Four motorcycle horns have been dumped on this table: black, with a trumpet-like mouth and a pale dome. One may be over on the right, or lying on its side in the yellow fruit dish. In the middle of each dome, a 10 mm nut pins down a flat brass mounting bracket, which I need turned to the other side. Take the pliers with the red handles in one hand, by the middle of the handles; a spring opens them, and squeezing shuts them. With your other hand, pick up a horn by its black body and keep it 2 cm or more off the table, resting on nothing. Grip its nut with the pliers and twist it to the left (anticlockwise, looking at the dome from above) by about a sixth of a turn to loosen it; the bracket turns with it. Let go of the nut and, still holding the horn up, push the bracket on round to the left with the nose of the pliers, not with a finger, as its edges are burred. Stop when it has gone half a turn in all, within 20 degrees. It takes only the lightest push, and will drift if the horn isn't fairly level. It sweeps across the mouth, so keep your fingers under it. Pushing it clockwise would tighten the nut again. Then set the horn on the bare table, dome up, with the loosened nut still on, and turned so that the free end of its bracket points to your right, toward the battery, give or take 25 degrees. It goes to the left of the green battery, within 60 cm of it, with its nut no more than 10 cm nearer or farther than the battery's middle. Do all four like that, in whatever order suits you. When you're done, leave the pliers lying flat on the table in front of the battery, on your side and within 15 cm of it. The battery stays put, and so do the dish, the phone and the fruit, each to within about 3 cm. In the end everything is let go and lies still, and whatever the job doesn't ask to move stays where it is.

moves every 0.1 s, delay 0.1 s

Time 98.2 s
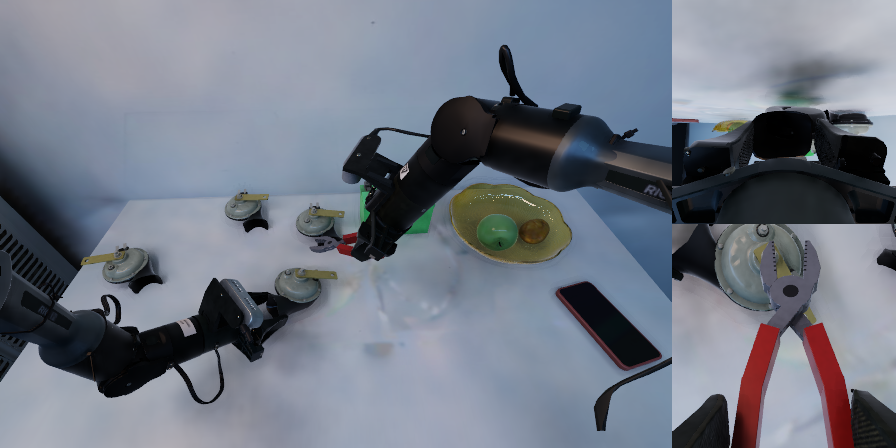C546 R507592328457589516537502593046 L469626319568548556436502576053

R506495507503503502500 L493523490492499504490
R506495507503503502500 L493523490493499504490
R506496507503502502500 L493523490493499504490
R504496505503502502500 L493521490493499504490
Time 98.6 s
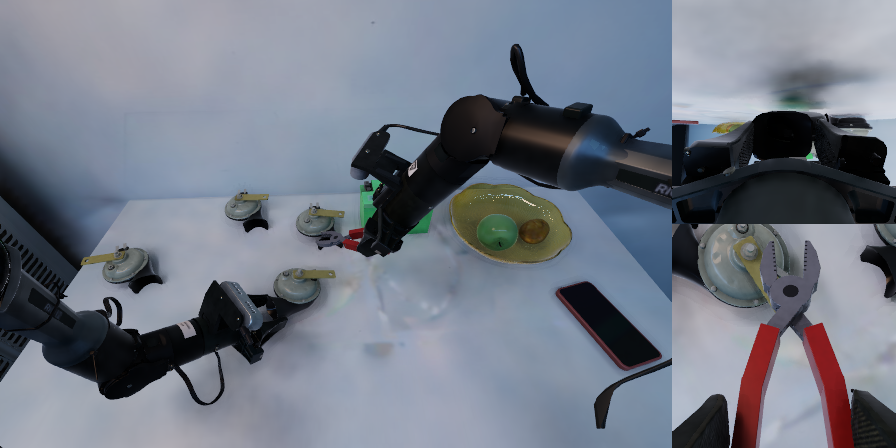C546 R509592330457588518540501592046 L469627318568548556435502576053

R502496503 L494519490492499504490
R500496502 L494518491492499504490
R499496501 L494518491492499504490
R499497501 L494518491492499504490
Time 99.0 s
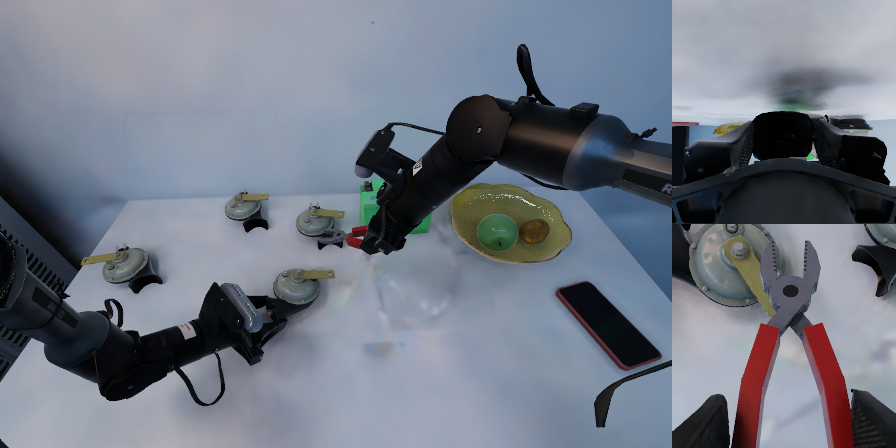C546 R510591331456588520541500591046 L469628318568548556436501576053

R500497501 L494517491493499503490
L495514493494499503490
L497510495496500502490
L499505496
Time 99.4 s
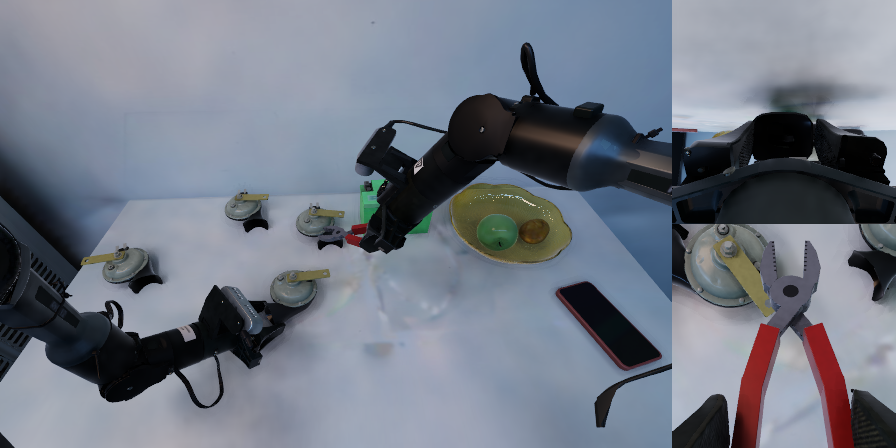C546 R510590331456587521541499591046 L467631317566552555435503576053

L501502497
L502499498
L502499499
L502499499
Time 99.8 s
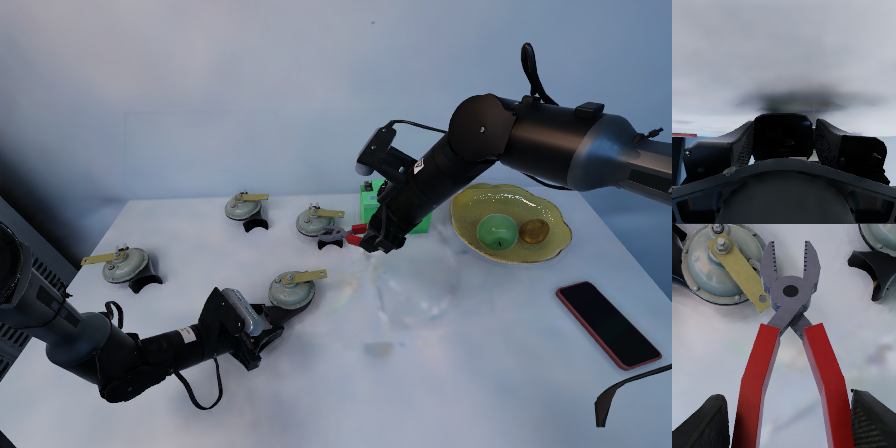C546 R510590331456587521541499591046 L467632317565554554434504575053

L502499499
L502499499
L502499499
L501499500
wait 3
L501498500500500500522
L501499500500500500522
L501499501500500500518
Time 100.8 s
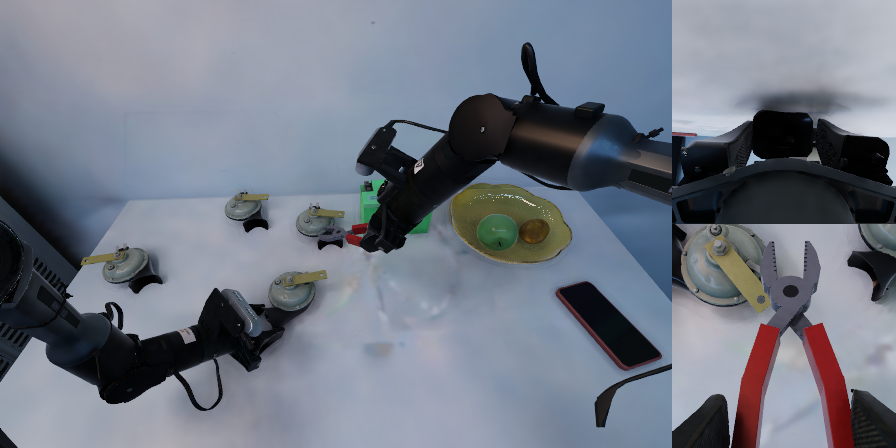C546 R510590331456587521541499591046 L467633316565554554434505575064

L500498503
L500498502
L500498501
L500498502
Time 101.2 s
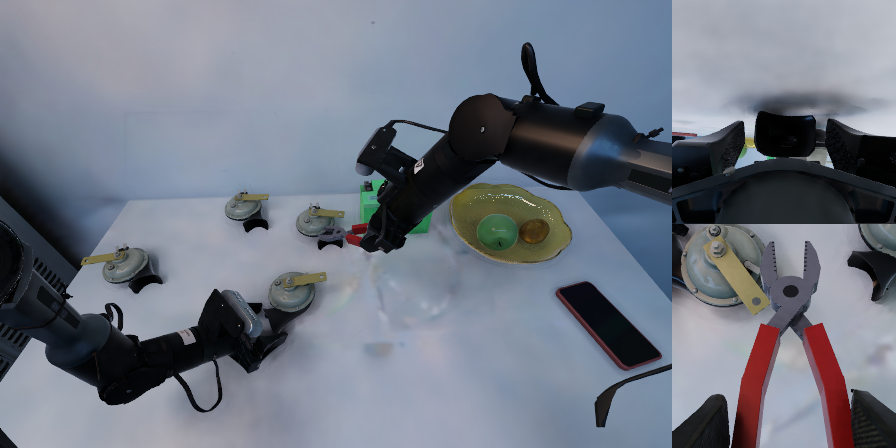C546 R510590331456587521541499591046 L466633316565554553434506575074

L500500501502504501500
L499502499503509502500
L498504499504512502500
L497506500504513503500
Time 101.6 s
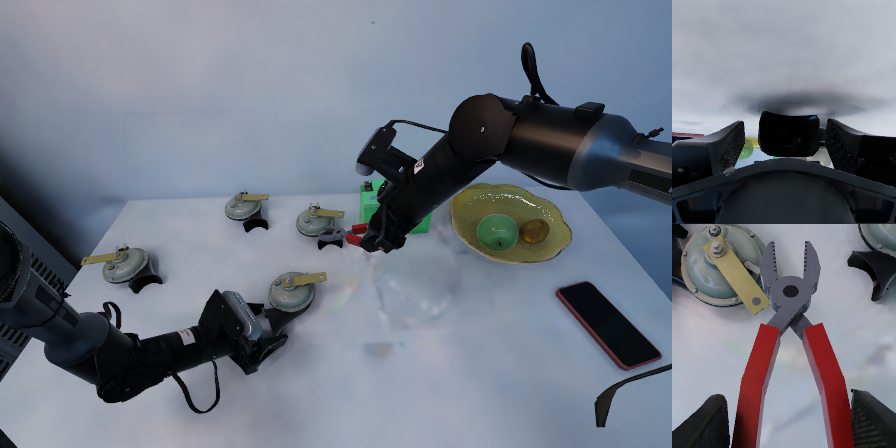C546 R510590331456587521541499591046 L467633315568554550438505578074

L498505500503509502500
L499503501502505501500
L499502502
L498501503
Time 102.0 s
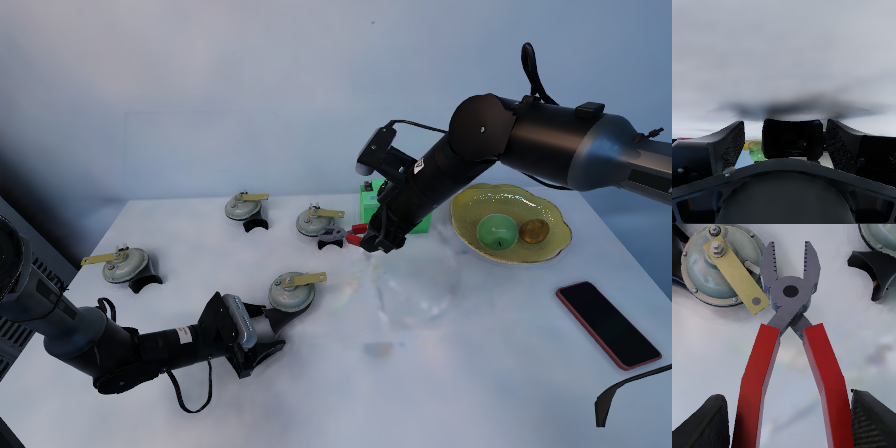C546 R510590331456587521541499591046 L467634314571554544446502584074

L498500504
L498500504
L499500503
hold
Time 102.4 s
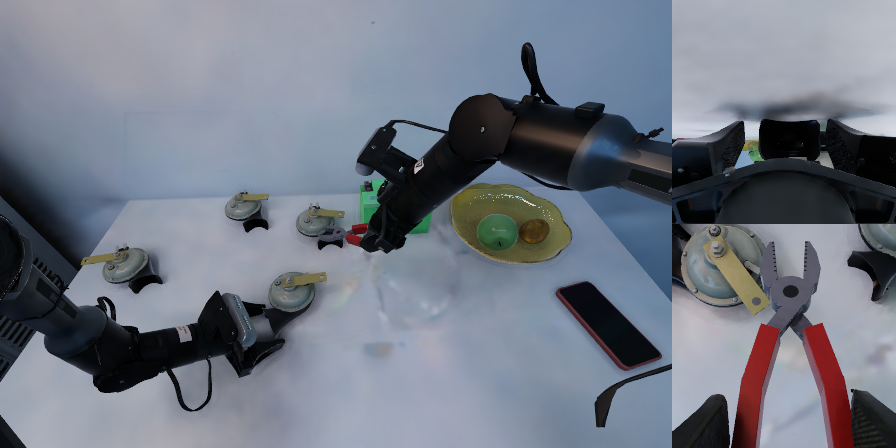C546 R510590331456587521541499591046 L466634315571554545446502584074

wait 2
L500500503500497500500
L500499506500495500500
L500499505500496500500
L501500503
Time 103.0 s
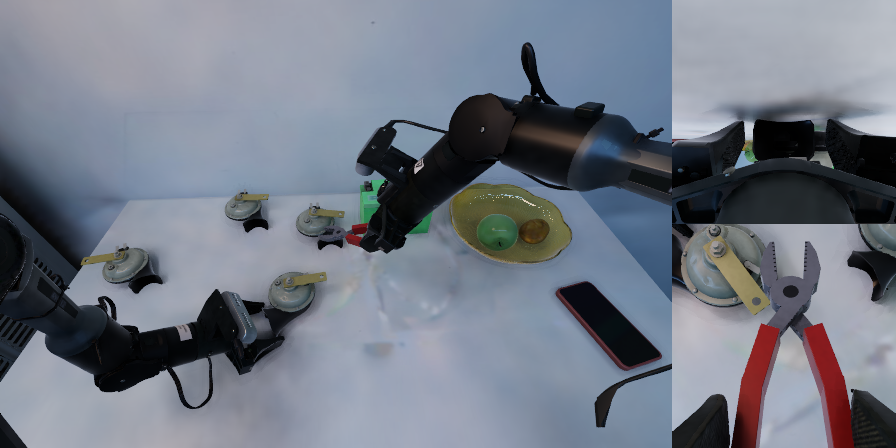C546 R510590331456587521541499591046 L466634316570554547444501583074

hold
hold
hold
L501500499500500500460
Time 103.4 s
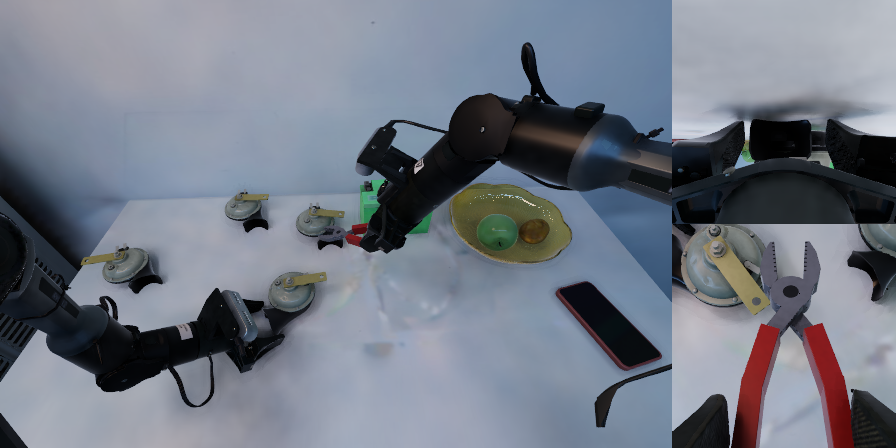C546 R510590331456587521541499591046 L466634317570554547443501582074

L501500499500500500460
L501500499500500500460
L500500499500500500460
L500500499500500500460
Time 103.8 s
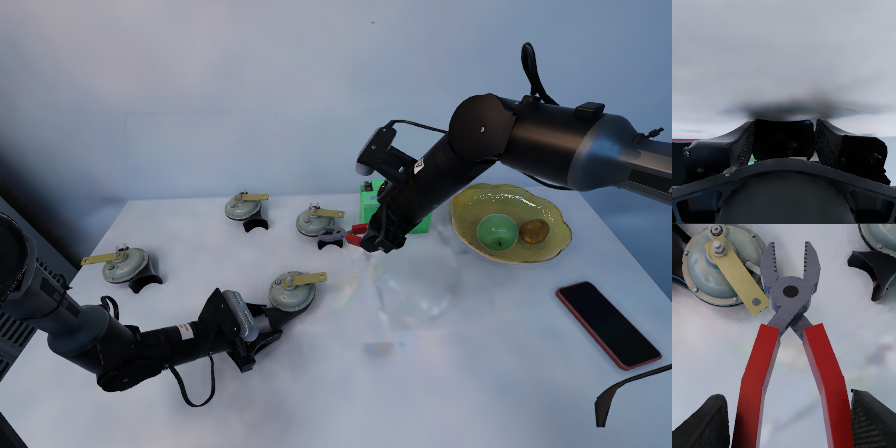C546 R510590331456587521541499591046 L466634317570554548443501582054

L500500499500500500460
R495501504499496499500 L500493499
R491503508499493499500 L500487499
R486505513498489498500 L500480500
